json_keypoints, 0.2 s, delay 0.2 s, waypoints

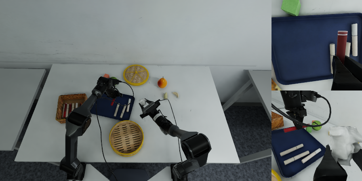R 370 -89 170, 80 56 -24, 60 -79 16, 43. L 440 107 114, 14 -13 -98, -29 -95 9, 13. Camera -103 -31 1045, 54 -1 -84, 1 -100 2
{"right": {"points": [274.3, -155.6, 198.3, 351.0, -64.0, 165.1, 388.6, -113.3, 174.9]}, "left": {"points": [423.7, 122.8, 232.2, 435.5, 91.3, 115.9, 445.0, 122.6, 113.0]}}

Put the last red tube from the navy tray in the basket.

{"right": {"points": [272.6, -106.2, 182.1, 345.6, -11.9, 150.4, 382.9, -55.5, 159.6]}, "left": {"points": [374.6, 131.9, 270.6, 387.9, 96.9, 156.2, 392.6, 116.0, 152.7]}}
